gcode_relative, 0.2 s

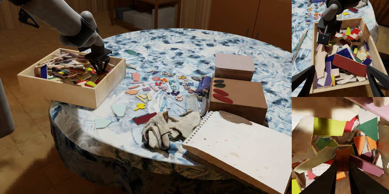R 477 135 50, 7 4 -100, 99 13 8, 19. L 354 324 251, 26 -75 -61, -95 -32 -1, 89. Camera -146 -783 605, 59 61 -53, 72 -70 1

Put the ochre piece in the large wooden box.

T1 G91 G1 X-0.9 Y0.3 Z-1.9 A-0.3 B-0.1 C0.3 S31.0
T2 G91 G1 X0.0 Y0.0 Z0.0 A0.0 B0.0 C0.0 S89.2
